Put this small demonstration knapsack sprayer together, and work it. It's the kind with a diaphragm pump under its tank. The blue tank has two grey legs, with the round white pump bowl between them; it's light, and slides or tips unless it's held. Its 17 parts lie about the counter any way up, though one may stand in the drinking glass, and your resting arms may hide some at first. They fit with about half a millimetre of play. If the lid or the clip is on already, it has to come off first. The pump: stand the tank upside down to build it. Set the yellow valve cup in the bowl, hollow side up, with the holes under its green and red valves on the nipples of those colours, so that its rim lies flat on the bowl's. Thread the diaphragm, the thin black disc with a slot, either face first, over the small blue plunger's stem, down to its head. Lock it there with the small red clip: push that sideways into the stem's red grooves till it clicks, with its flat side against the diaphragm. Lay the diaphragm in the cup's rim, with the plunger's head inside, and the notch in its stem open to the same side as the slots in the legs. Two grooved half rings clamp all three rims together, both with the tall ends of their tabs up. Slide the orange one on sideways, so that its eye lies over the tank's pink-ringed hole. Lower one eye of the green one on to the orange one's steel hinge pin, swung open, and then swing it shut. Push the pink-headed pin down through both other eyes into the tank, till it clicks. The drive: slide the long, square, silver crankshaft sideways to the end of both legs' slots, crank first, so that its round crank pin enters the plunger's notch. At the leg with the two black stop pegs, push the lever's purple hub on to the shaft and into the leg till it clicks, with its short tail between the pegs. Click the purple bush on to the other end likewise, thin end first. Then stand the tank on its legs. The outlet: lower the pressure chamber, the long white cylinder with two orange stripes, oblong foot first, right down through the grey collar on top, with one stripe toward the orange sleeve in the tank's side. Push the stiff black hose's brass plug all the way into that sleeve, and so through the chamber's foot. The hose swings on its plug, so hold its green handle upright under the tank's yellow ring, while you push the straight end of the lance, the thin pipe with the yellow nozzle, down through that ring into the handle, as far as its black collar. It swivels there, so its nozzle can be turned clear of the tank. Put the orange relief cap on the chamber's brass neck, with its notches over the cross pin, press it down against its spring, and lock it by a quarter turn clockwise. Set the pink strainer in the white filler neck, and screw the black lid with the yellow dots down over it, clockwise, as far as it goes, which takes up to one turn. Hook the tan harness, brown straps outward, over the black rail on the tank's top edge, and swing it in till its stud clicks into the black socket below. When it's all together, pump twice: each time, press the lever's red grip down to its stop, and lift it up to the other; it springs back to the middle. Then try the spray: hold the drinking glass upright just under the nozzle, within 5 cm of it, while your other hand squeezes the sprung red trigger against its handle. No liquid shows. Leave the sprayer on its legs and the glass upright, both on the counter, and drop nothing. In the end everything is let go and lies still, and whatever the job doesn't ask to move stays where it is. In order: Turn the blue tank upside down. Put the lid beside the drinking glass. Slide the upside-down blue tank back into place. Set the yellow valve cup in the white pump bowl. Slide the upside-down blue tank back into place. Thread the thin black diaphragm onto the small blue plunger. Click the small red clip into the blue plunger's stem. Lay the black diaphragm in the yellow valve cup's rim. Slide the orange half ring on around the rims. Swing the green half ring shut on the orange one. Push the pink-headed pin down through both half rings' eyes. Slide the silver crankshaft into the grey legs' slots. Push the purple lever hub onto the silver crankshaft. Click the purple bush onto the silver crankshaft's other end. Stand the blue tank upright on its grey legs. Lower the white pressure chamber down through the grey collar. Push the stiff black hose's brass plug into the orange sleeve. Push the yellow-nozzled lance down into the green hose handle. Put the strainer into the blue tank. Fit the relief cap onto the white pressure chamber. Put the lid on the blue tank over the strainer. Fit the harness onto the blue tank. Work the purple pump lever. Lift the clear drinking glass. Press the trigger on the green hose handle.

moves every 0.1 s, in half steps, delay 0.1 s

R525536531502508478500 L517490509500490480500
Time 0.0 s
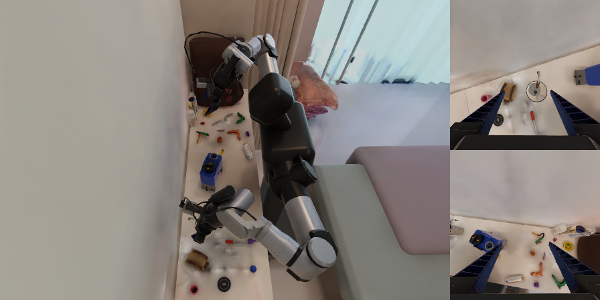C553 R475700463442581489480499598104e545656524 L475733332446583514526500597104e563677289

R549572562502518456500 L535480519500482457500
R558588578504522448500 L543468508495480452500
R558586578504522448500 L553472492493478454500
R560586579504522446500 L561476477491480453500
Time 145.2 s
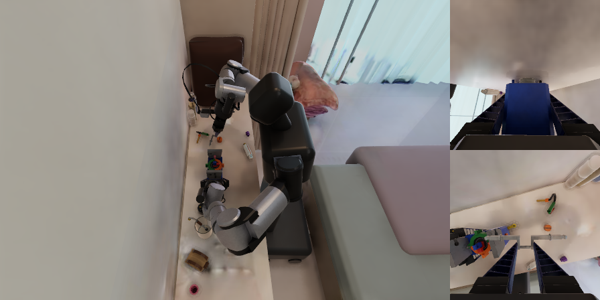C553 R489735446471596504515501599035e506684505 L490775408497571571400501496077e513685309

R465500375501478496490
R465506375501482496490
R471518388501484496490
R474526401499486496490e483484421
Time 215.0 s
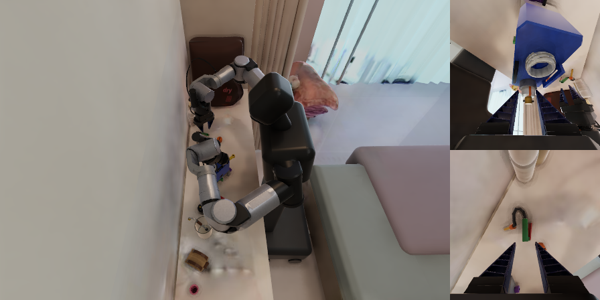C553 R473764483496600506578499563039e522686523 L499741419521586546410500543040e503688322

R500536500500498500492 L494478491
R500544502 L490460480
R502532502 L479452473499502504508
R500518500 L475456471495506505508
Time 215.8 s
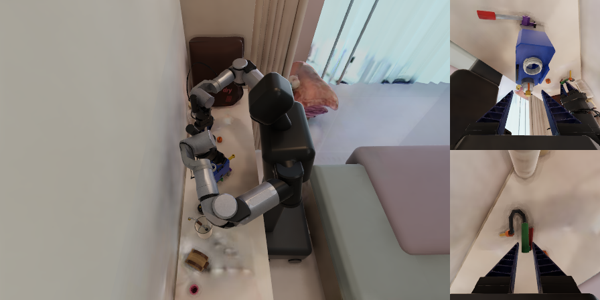C553 R473772484496600506577499564018e522689523 L493735411520592532416500554074e501683327

R500500500500500500483 L477514483482520511530
R500502500500500500486 L476514485481518513520
R500502500500500500485 L485508493490510508511
R500500500500500500485 L494500499
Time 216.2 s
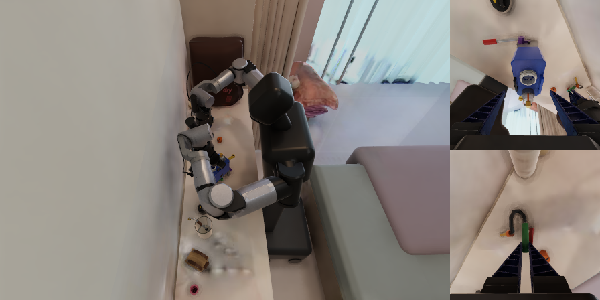C553 R473772484496600506577499564016e522689523 L490738408517597519423501564103e499681332

hold
hold
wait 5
R503472496498502502490 L503520505
R507442495496504501490 L506540509
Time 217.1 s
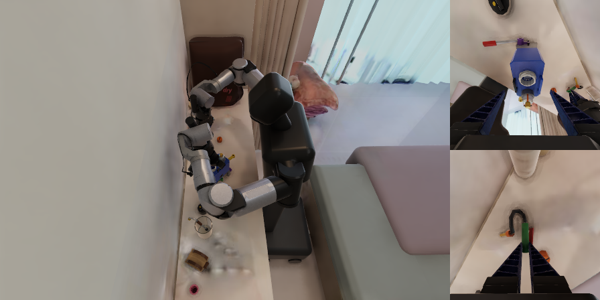C553 R474770484496600505578499563016e524687524 L489739408516597520423500563103e498682333

R530438473478518508490 L512560511
R557452450459532512490 L514564511
R583466439449538513490 L515552509500502498482
R589472431447540512490 L513538507500502498482
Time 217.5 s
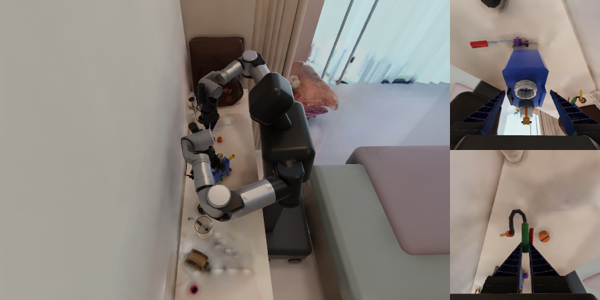C553 R483759475487597481588520542016e539676529 L491750410516597520423500563096e498686333

R598478425444536504490 L507520503500502500489
R601482422443530497490 L506508501
R599486421446522485490 L502502500500500500460
R597490417448512476490e522484494 L502502500500500500460
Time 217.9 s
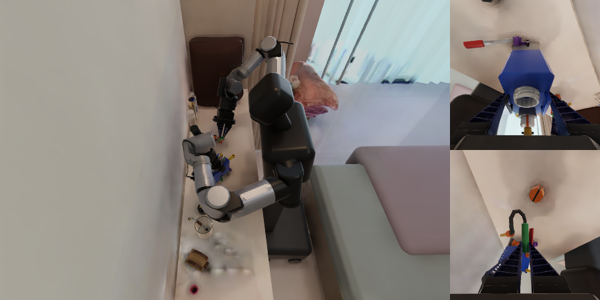C553 R502755458481582446595529511016e558662530 L491752411517597520423500564076e498688333

R592490414454502465490e486518508 L502502500500500500460
R594496416460494456490 L502502500500500500460
R566504419468488463490 L502502500500500500460
R538518428477490471490
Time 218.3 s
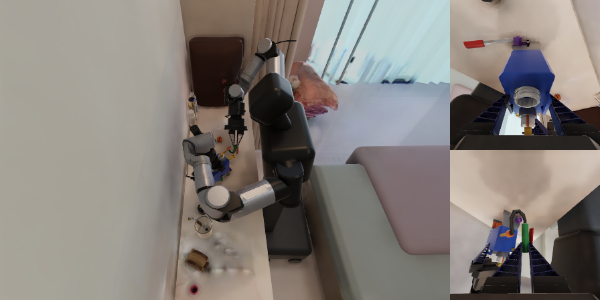C553 R520754440502565424600505507016e555667531 L491752411516597520423500564076e498688333

R514512460489494486490
R504502489
hold
hold
